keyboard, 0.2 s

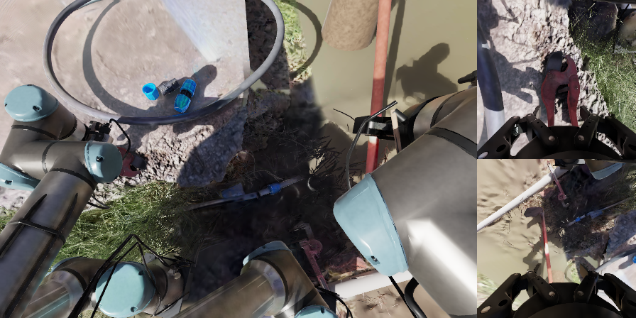R 231 420 231, 12 87 48, -97 1 23, 88. L -492 642 323, -18 98 9, -23 5 -97, 88. Camera 1033, -10 90 41, 99 11 0

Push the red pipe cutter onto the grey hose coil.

L> f2
